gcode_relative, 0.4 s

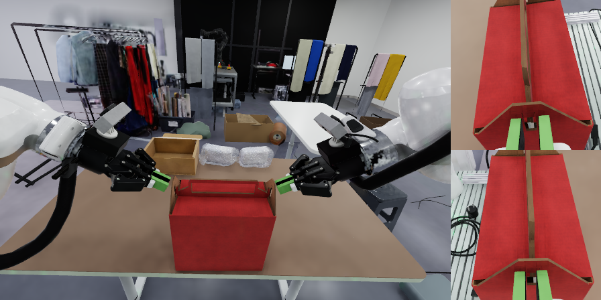R 332 -135 246, -2 86 -50, 100 2 -1, 11. L 326 141 247, 2 -86 -50, -100 -2 0, 16. Camera -19 17 532, 87 -3 -49, -1 -100 6

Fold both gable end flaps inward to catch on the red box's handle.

T1 G91 G1 X-0.4 Y17.6 Z-3.1 A0.1 B0.0 C-0.1 S12.1
T2 G91 G1 X0.1 Y-17.3 Z-3.7 A0.0 B0.0 C0.0 S15.9
